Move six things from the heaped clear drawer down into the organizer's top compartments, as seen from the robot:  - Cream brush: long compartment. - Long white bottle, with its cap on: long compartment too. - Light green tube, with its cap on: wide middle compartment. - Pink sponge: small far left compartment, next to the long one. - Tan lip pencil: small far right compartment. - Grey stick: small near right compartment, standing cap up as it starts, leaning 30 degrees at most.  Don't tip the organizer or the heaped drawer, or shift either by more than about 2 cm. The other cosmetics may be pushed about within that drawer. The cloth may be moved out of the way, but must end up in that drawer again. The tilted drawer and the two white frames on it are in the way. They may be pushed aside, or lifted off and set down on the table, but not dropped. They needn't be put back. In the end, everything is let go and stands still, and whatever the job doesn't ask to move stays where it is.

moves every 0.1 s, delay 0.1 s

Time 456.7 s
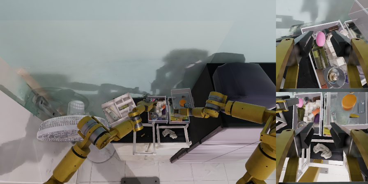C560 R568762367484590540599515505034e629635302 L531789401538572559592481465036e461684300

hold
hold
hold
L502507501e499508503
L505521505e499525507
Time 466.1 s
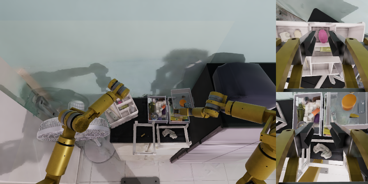C560 R568762367484590540599515505034e629635302 L467778398499597525587489548026e436680317

L502492501
hold
hold
hold
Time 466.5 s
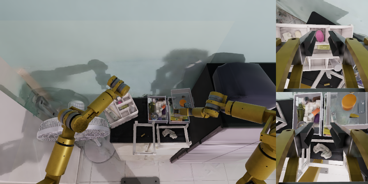C560 R568762367484590540599515505034e629635302 L467775398499597525587488548026e436677316

hold
L507504490498506501500e501499499
L525511466495520504500e504495496
L544515440493535507500e506490493
L552513426492544508500e508488491
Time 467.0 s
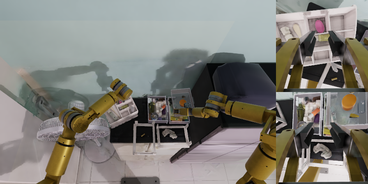C560 R568762367484590540599515505034e629635302 L474779388499598520596495529026e437676315

L546509428493542507500e508490491
L530505451496528504500e505492494
L513501479499512501500e501496497
L503500496
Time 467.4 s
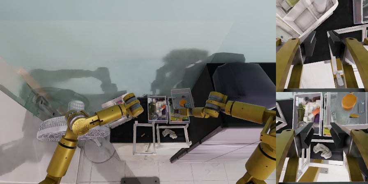C560 R568762367484590540599515505034e629635302 L490783364500599512598503480026e439673312

hold
hold
hold
L503503497499503500500e503504500
L512511490498510501500e509512499
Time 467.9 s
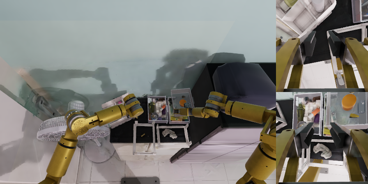C560 R568762367484590540599515505034e629635302 L491782364500599513597503477026e440674312

L523521482498519502500e517523498
L532531472496526503500e522532496
L535536463495530502500e525538493
L536538458494530501500e523537492
